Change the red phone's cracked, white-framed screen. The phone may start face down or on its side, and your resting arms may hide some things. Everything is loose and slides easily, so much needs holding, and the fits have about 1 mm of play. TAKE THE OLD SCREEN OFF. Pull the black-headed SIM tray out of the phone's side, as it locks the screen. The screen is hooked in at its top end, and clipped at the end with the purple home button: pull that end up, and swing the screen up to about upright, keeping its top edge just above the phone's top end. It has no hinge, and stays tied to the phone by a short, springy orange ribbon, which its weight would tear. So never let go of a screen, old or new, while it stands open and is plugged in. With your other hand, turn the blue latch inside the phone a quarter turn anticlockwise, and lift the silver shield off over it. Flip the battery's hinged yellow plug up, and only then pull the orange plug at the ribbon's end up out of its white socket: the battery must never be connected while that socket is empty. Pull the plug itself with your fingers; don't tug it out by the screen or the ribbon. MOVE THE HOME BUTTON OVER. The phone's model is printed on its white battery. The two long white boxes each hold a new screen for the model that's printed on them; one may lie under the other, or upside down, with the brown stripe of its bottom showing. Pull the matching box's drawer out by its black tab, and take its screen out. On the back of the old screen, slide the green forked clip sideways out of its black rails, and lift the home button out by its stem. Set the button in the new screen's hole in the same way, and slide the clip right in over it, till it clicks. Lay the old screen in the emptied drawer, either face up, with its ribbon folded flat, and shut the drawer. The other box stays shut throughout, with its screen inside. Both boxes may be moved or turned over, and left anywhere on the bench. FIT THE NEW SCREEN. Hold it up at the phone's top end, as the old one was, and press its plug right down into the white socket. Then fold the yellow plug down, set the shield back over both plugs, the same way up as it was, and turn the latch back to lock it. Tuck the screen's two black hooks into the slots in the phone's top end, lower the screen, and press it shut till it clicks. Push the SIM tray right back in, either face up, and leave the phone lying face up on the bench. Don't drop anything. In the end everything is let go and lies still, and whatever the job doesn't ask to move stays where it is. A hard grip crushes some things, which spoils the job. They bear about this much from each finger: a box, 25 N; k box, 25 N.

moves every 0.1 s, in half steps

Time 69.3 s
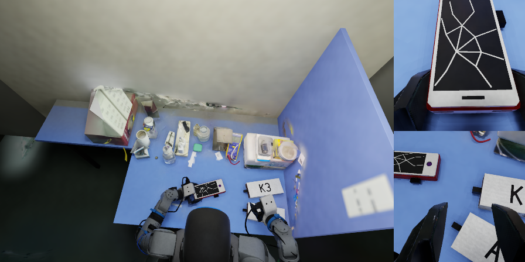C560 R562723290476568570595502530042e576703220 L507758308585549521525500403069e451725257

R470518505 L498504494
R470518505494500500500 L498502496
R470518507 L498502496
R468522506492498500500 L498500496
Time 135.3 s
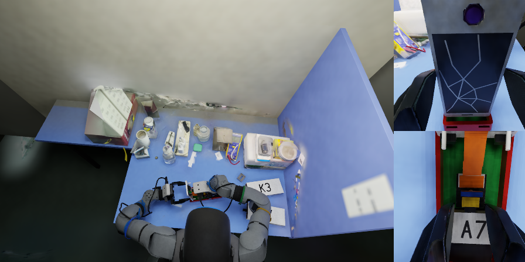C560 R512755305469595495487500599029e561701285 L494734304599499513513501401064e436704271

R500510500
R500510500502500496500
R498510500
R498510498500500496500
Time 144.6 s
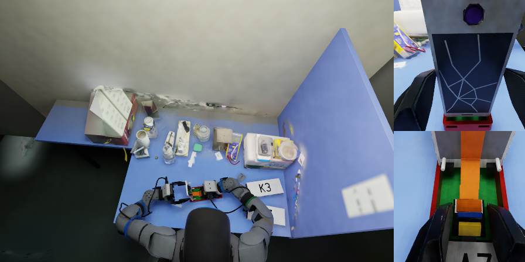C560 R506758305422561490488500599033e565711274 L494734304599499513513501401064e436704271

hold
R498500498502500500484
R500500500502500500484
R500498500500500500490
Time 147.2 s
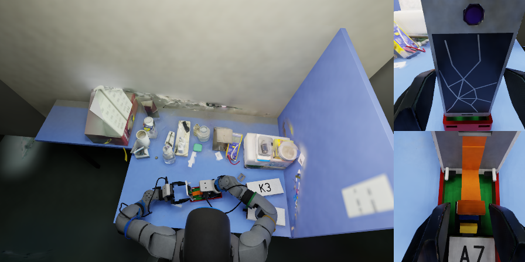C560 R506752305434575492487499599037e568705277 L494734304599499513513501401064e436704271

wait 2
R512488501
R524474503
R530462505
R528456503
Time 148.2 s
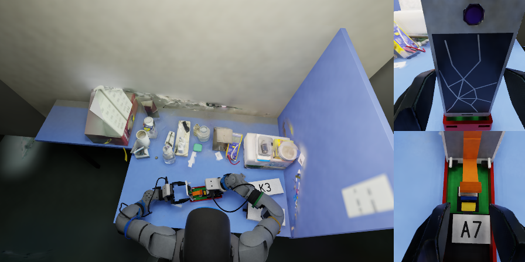C560 R513746305435575492488499599037e572702276 L494734304599499513513501401064e436704271

R496492504
R496494504
R498496502
hold
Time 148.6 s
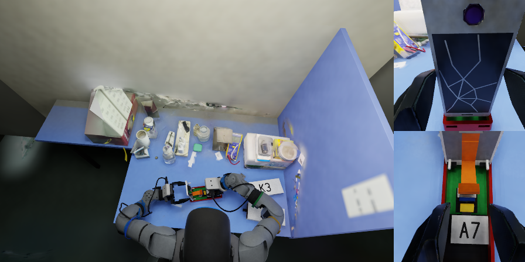C560 R512746305434575493488499599037e573701276 L494734304599499513513501401064e436704271

hold
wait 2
R512460501500500500480 L504474500500500496490
R522420503500500500480 L506450498500500494490
R526392497498500506488 L522432497503502480490
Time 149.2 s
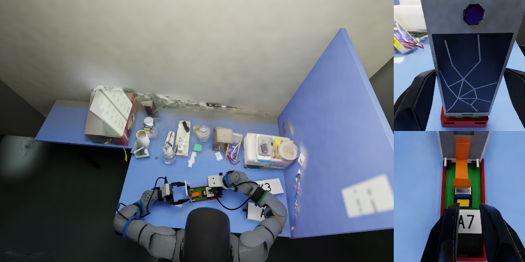C560 R515737306434575493488498599018e575698276 L493732303599501513513497401064e435702270

R519386487497500514500 L540416498512502459490
R511414485495500516500 L538428504514500459490
R503440488497500516500 L524440509514498467490
R500460490497500514500 L516454507513498477490
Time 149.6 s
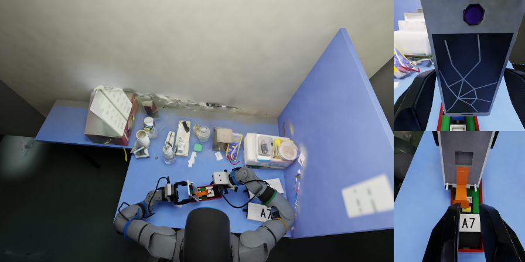C560 R517723305428569492488499599017e579692274 L498725302598486511511497401064e436703271

R504464492499500512500 L516458505511498477490
R504466492499500512500 L516458505511498477490
R504466492499500512500 L514458505511498477490
R504472492498502510500 L512460505511498479490
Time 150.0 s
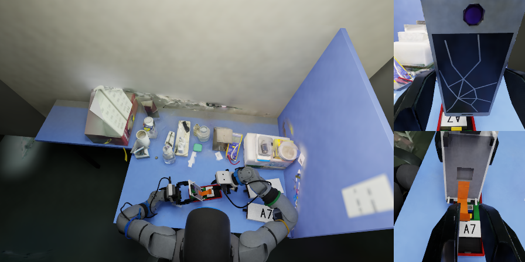C560 R517717303423563491487499599017e580691273 L501722301597478511511497401064e437705271

R504472492496500510500 L512460505511498479490
R504472490497500512500e506508490 L514458505511498477490
R504470492497502512500e506508490 L514456505511498477490
R504468492499502512500 L514456505511498475490
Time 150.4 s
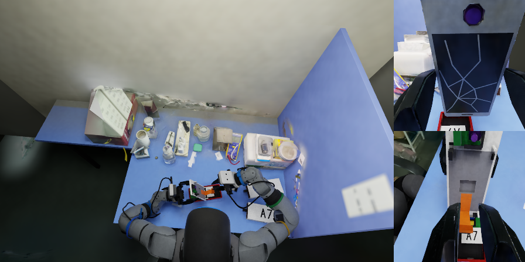C560 R517712302419557490487499599017e581691271 L503719301595471510510497401064e438707271

R504466492497502512500 L512458503509498478490
R506466492497502512500 L512458503509496476490
R504478494496502510500 L508462504509496482490
R504478494496502510500 L510460504511496479490
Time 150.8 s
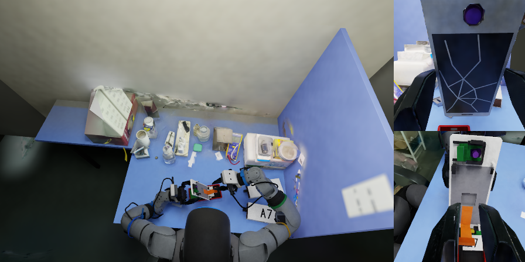C560 R517706300415551490487499599017e582691270 L505717301592463511511497401064e440709272

R504476492496502510500 L510460504511498479490
R504470490497500512500 L512458503511498477490
R504470490497500512500 L510460504511498477490
R504474492497502512500 L510460504511498479490
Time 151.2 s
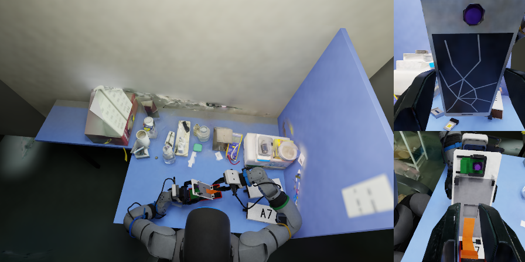C560 R517701299411545489487499599017e583691269 L507714301589456511510497401064e441711272

R504476494496502510500 L508462504511498479490
R504478494496502508500 L506462504511498481490
R504484496496502506500 L504464504511496483490
R498492498 L500468506509496488490
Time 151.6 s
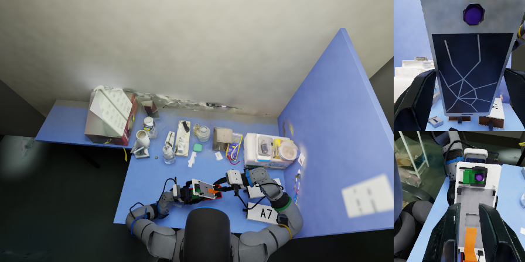C560 R517697298409540488487499599017e583690268 L509712301587452511511497401064e443713272

R492500498496502502500 L500470504510498490490
R488502499496502502500 L500472504510498490490
R486502497 L500472502510498490490
R488504497498502502500 L500474502510498490490
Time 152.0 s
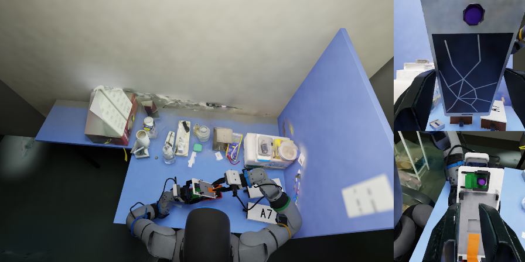C560 R515696297409539488487499599017e583691269 L509711301586450511511498401064e443713273

R490504496 L498478502508498492490
R490504498496500502500 L498486502506500496490
R492504498 L500494500
R492504498
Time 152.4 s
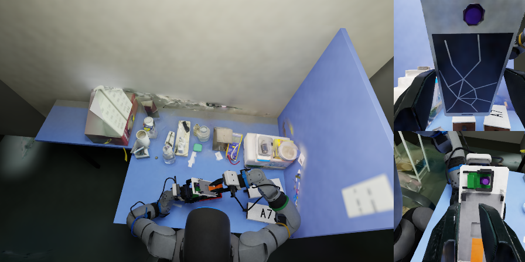C560 R513696296408537488486499599017e582691269 L509709301585448510512500401064e443713273

R494506500
R492504498498502502500
R492504498
R492504498
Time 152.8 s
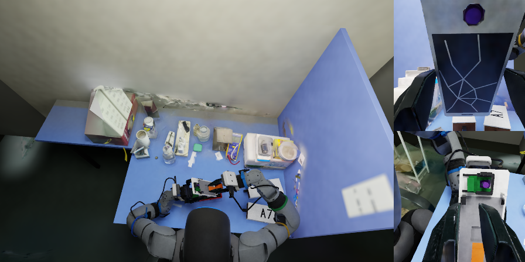C560 R512696296408537488487499599017e582692270 L509709301584447510512500401064e443713273

R494504498
R494504498
R492504498496500502500
R492504498
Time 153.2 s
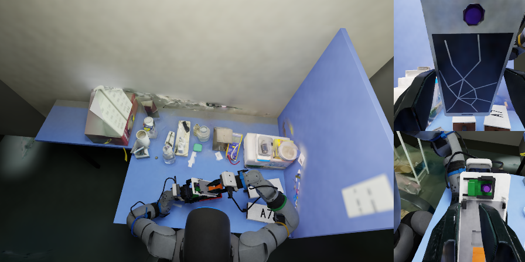C560 R510696296407536488487499599017e581692270 L509709301585447510512500401064e444713273

R494506500
R498506500
R498506500
R500504500
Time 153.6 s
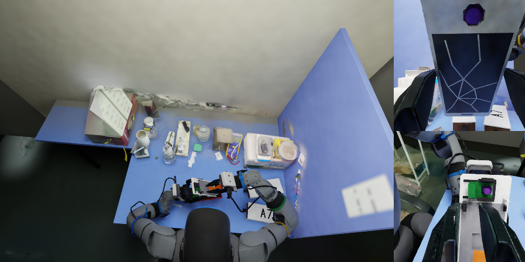C560 R510696295407535488486499599017e581693271 L509709301585447510512500401064e444713273

R500504500
R500504500
R500504502
hold
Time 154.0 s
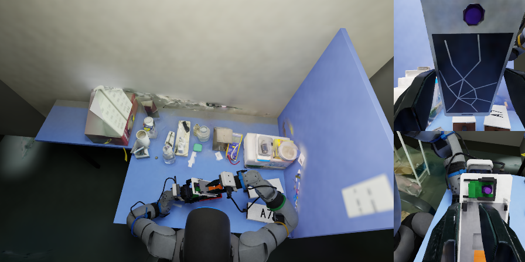C560 R509696295407535487487500599017e581693271 L509709301585447510512500401064e444713273

hold
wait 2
R496502500
R492504498
R488506499502500500500
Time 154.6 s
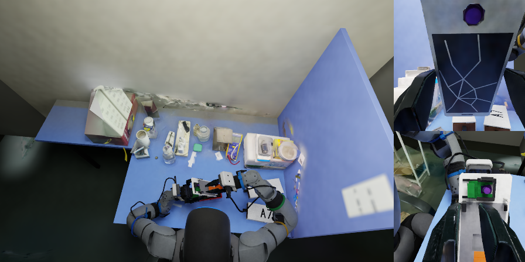C560 R509696296407535488487500599017e581693271 L509709301585447510512500401064e444713273

R488506499
R488506499504498500500
R490506498
R492506498
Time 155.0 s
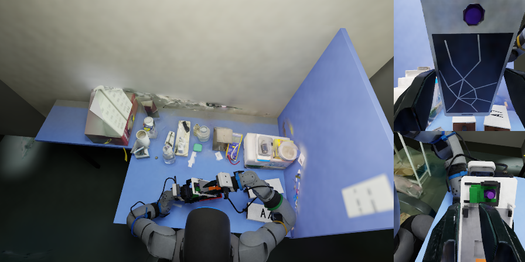C560 R507697295407534487486500599017e580694272 L509709301585447510512500401064e444713273

R494504500
R494504500
R492504500504500500500
R492506500
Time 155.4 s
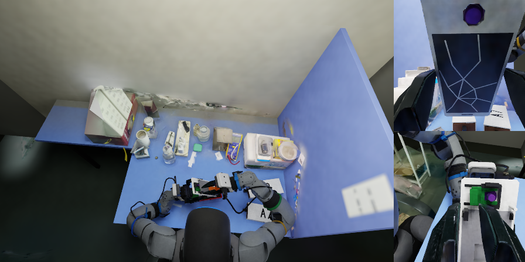C560 R506698295407534487486500599017e579694272 L509709301585447510512500401064e444713273

R492506500
R492504500504500498500
R492504500
R492506500504498500500
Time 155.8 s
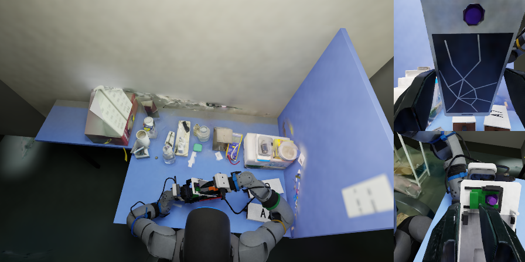C560 R504698295407535487485499599017e579695273 L509709301585447510512500401064e444713273

R492506500
R494504502
R498504502
hold
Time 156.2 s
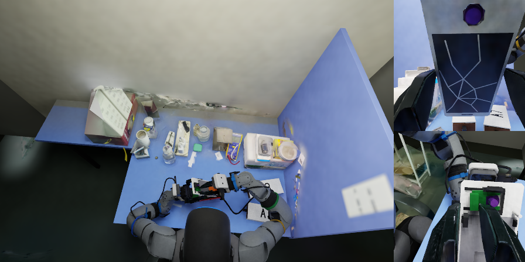C560 R503699294407534486484498599017e578695273 L509709301585447510512501401064e444713273

hold
hold
R500500502504502498488
R500500502504500498488
R500500498502500500495
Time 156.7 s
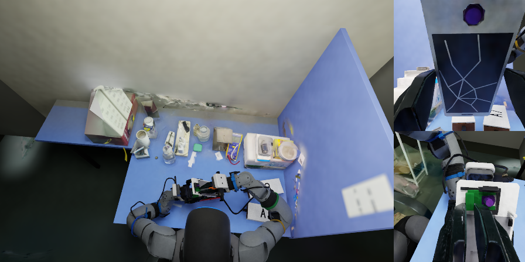C560 R503699295407535488486497599008e578695273 L509709301585447509511501401064e444713273

hold
hold
hold
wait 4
R502500490496502498500
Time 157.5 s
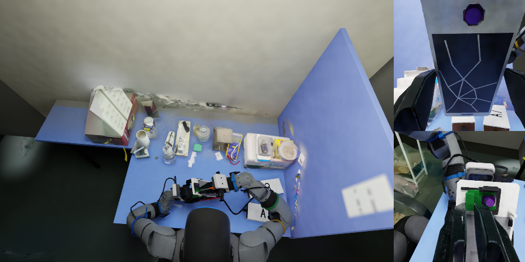C560 R503699295407535488486496599008e578695273 L509709301585447509511501401064e444713273

R501500480492506498500
R505498472492506498500
R506496464492502500500
R505496478
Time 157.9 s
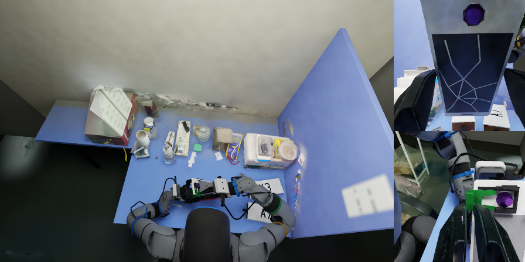C560 R504699290407536489488500599008e580695270 L509709301585448509511501401064e444713273

R514490491
R522486501
R528482503
R528480505
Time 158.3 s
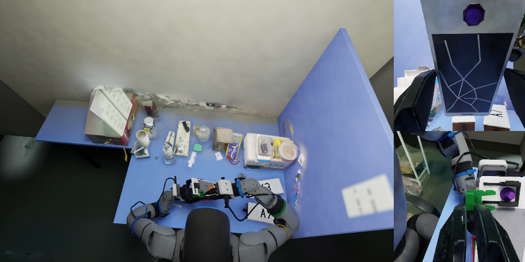C560 R508697289408536489488500599008e582694268 L509709301585448509511501401064e444713273

R530480505
R524484505
R522496505500504498500
R522510505498506494500
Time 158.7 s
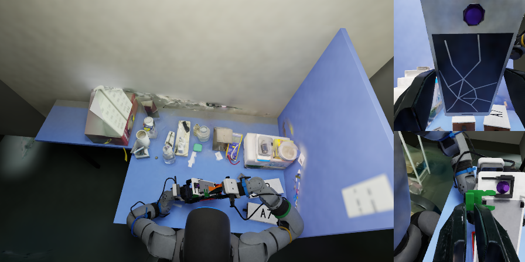C560 R512696290408537489489500599008e584692265 L509709301585448509512501401064e444713273

R526518507498508490500
R526520509500508490500
R527522511499510488500
R526522509499510488500
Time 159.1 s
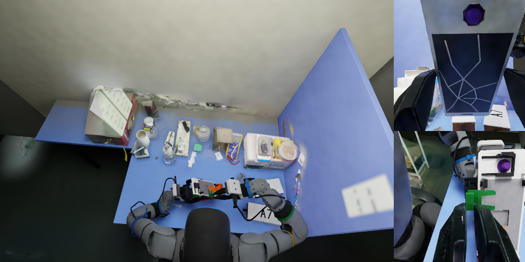C560 R517700290410542492493504600008e586690261 L509709301585448509512501401064e444713273

R518514507502508492500
R516516507502508492500
R516520507502508490500
R522528509499510488500
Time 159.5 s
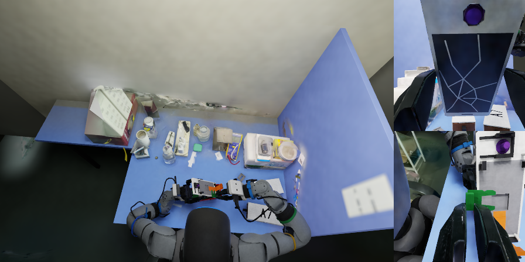C560 R520703290412548495497504600007e587689259 L509709301585448509512501401064e444713273

R522528509499510488500
R522528509499510488500
R520526507499508488500
R520528507499510486500
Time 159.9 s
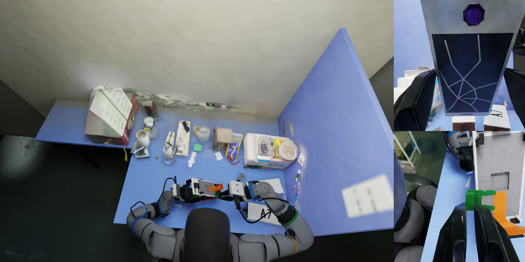C560 R523708291416553498502506600007e588689256 L509709301585448509512501401064e444713273

R520530507499510486500
R522532507499510486500e501504488
R524532507499510486500
R524530509499510486500
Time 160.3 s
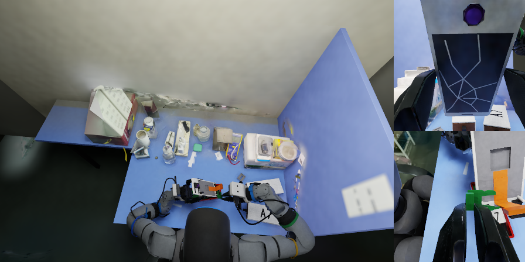C560 R526713291420560501507507600007e588689254 L509709301585448509512501401064e444713273

R522528507499510486500
R522530507499510486500
R522532505497510486500
R524532507497510486500
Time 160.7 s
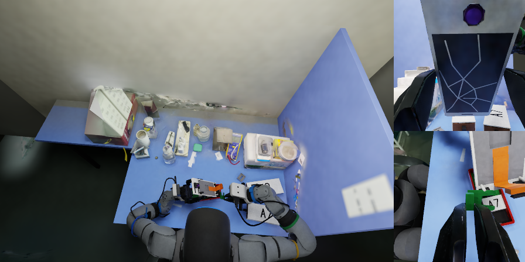C560 R530718291425565504511507599007e588688252 L509709301585448509512501401064e444713273

R524532505497510486500
R524534505497512486500
R524532507499512486500
R524532505499510486500
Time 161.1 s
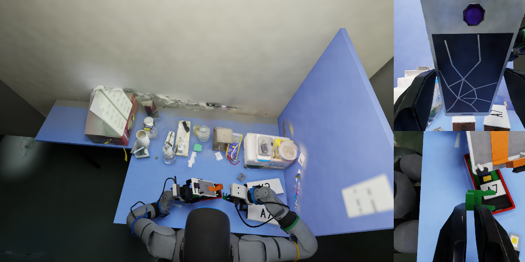C560 R533723292430571507517507598007e589688251 L509709301585448509512501401064e444713273

R524532505499510484500
R524534505497510484500
R524534505497510484500
R526534505497510484500
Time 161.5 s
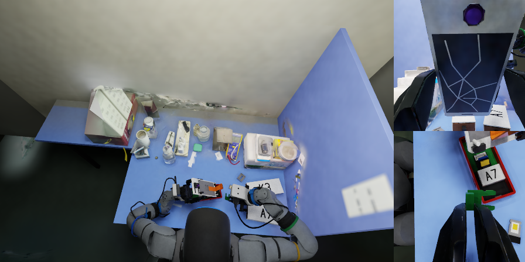C560 R536728292436576509522507597007e589688251 L509709301585448509512501401064e444713273

R526532505497510486500
R526534503497510486500
R528534503497510484500
R528534505497510484500
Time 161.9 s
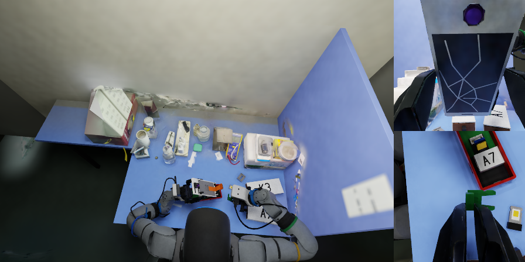C560 R540732292442581510526506596007e589688250 L509709301585448509512501401064e444713273

R528534505497510484500
R526534505499512484500
R524532505499510486500
R524532503499510486500
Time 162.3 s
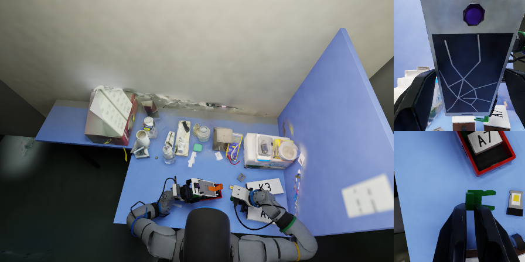C560 R543737293450585512532505595007e589689250 L509709301585448509512501401064e444713273

R524534503497510486500
R526534503497510484500
R526534503497510484500
R526534505499510484500
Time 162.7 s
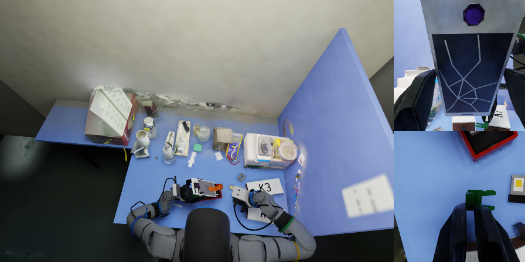C560 R547743293457589513537504593007e588690251 L509709301585448509512501401064e444713273

R526532505499510486500
R522530503499508488500
R520528503500506490500
R516528503500504490500
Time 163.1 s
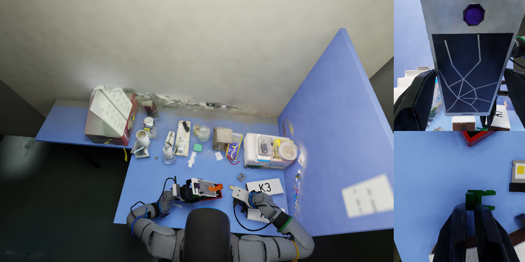C560 R550747293462592514540503591007e588692251 L509709301585448509512501401064e444713273

R516526503500504490500
R514524503500504492500
R514522501500504492500
R512520503500504494500
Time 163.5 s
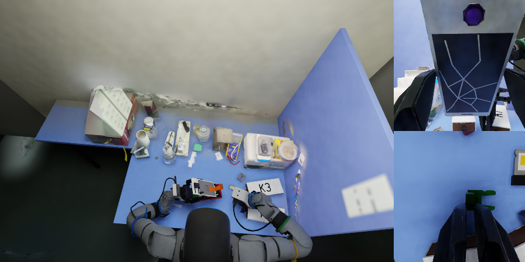C560 R551751293466593514542502591007e587693252 L509709301585448509512501401064e444713273

R510518502500504494500
R510516504502504494500
R510514504502502494500
R510510502
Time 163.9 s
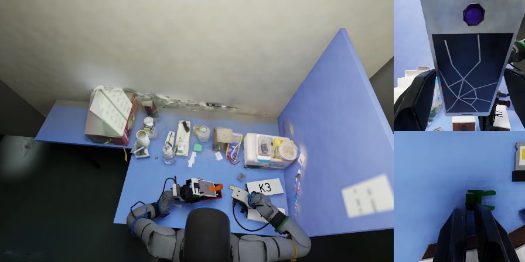C560 R552753293468594514544501590007e587695252 L509709301585448509512501401064e444713273

R506510502
R504510502
R504512502
R504512502
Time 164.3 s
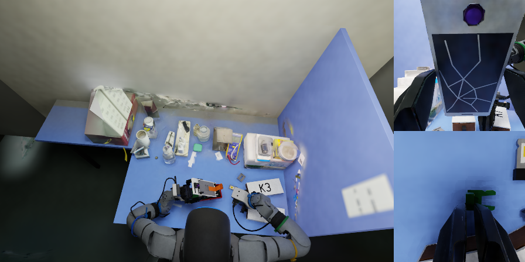C560 R553754293469594514544501590007e587695252 L509709301585448509512501401064e444713273

R504512500
R504512502
R504512500
R502514500
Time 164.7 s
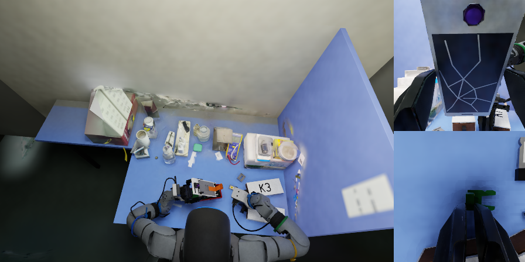C560 R553756293469594514544501590007e586696252 L509709301585448509512501401064e444713273

R504512500
R504512498
R504512500
R504512500
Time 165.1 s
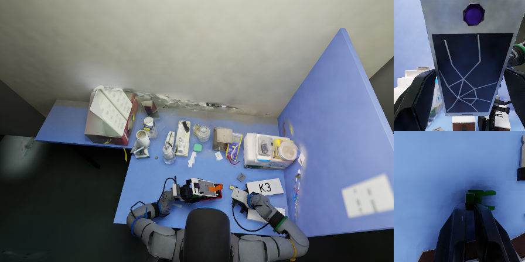C560 R553757293469594514544501590007e586697252 L509709301585448509512501401064e444713273

R502510500
R504506500
R502504498
R504504500
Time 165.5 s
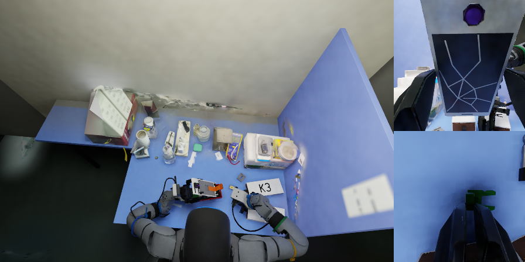C560 R553758293469594514544501590007e586697252 L509709301585448509512501401064e444713273

R504504500
hold
hold
hold
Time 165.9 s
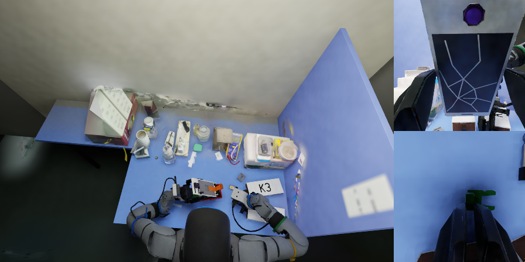C560 R553758294469594515543500590007e586697252 L509709301585448509512501401064e444713273

hold
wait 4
R502500498500500500515
R502500498500500500515
R498498498500500500510
